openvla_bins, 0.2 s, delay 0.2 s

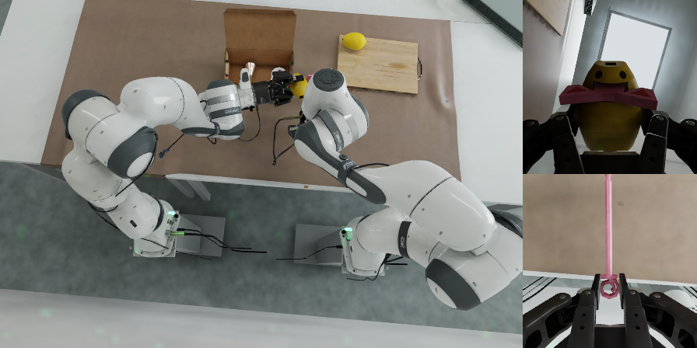R 146 -108 1051, -1 30 95, 100 1 1, 24. L 134 -302 1099, 98 -21 6, -6 -49 -87, 59. Camera 1182, 1 -26 -97

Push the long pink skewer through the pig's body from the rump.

128 123 128 128 127 127 1 128 128 128 128 128 128 57
